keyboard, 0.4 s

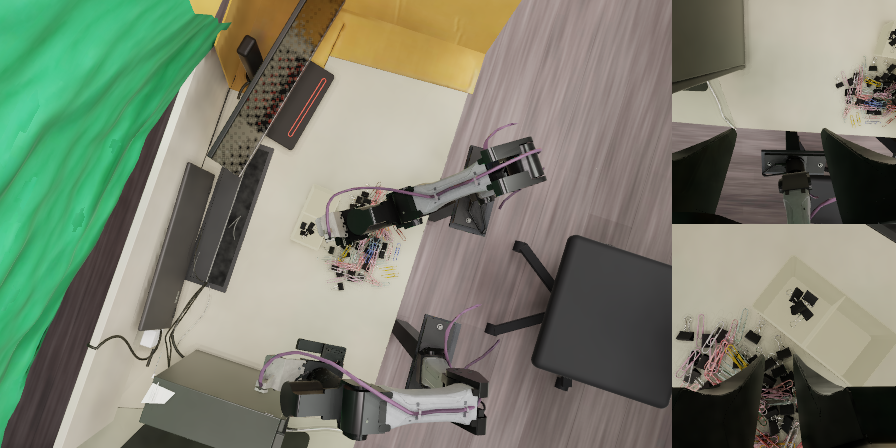R 6 1382 66, -74 64 -21, -27 2 96, 29. L -38 1151 -231, -44 89 11, 25 0 97, 87. Camera 1461, 0 100 6, 100 0 0

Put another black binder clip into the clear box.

R> d1 f19 e1 l2
